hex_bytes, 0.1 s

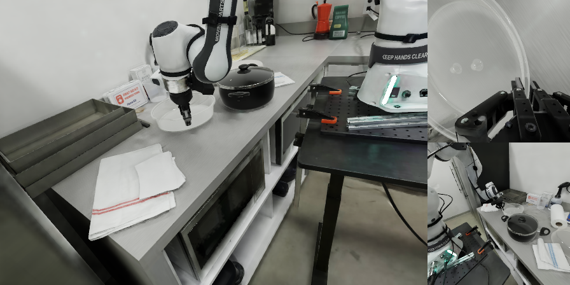R -161 376 745, -8 94 33, 23 34 -91, 10. Camera 439, -9 54 84, 99 17 0

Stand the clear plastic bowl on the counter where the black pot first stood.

800814834800800800FF4
